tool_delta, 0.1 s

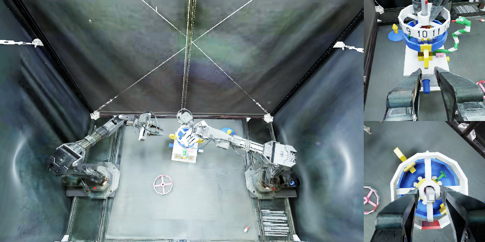R 63 969 420, -35 87 35, 71 0 70, 29. L -74 987 440, 92 38 -12, -12 -2 -99, 17. Camera 1236, 3 89 46, 100 -3 0

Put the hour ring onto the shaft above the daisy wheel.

R499500503500500500487 L500500500500500500499
